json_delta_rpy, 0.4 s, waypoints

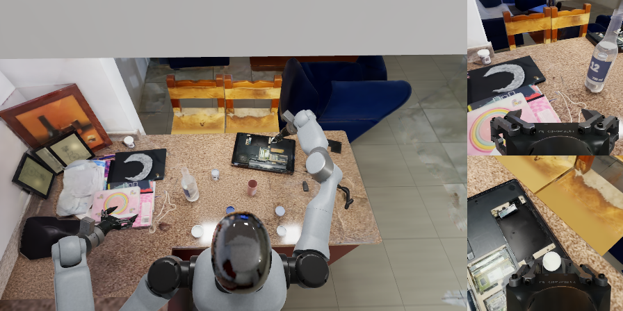R 758 -240 48, 30 33 -89, 75 -67 1, 31. L 296 466 173, 74 -31 -60, -38 -93 1, 102. Camera -150 23 1272, 55 -2 -84, -3 -100 0

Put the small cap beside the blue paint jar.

{"right": {"position": {"x": -0.9, "y": -1.1, "z": -2.2}, "rotation": {"roll": 0.1, "pitch": 0.3, "yaw": -0.1}, "grip": 0.00}}
